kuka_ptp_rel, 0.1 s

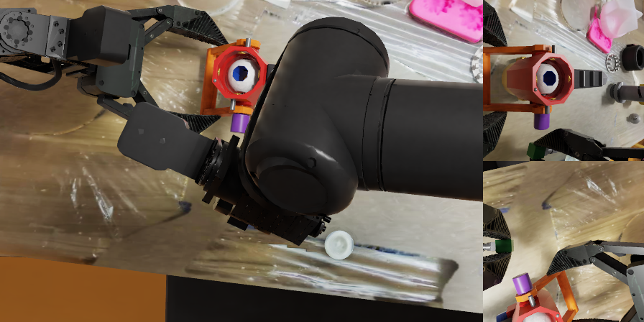R joints -42 -34 88 -117 -75 59 -38, 206 3 52, 13 31 -94, 91 -41 -1, 16. L joints -73 35 -136 -84 48 -13 -14, 308 34 29, -7 -69 -72, -100 10 0, 78. Camera 146 -210 901, 8 25 -96, 2 -97 -25

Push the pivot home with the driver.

R: PTP_REL {A1 -0.79, A2 -0.42, A3 -2.88, A4 -1.34, A5 -6.08, A6 1.26, A7 -4.00}
R: GRIP(0.0)
L: GRIP(36.5)
